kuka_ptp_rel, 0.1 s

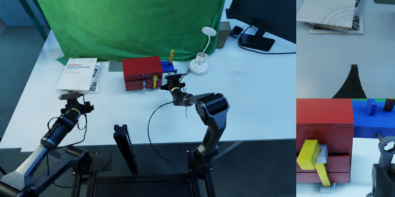R joints 23 102 -41 25 -34 -15, 439 -170 115, 90 12 -42, 13 -99 0, 12. L joints -23 40 -27 36 39 -45, 233 299 190, 76 9 -65, 12 -99 -1, 60. Camera -199 -25 914, 54 -1 -84, -2 -100 0

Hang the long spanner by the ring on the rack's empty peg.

R: PTP_REL {A1 -0.12, A2 0.03, A3 -0.01, A4 -0.20, A5 0.00, A6 0.13}
R: GRIP(0.0)
L: GRIP(60.3)
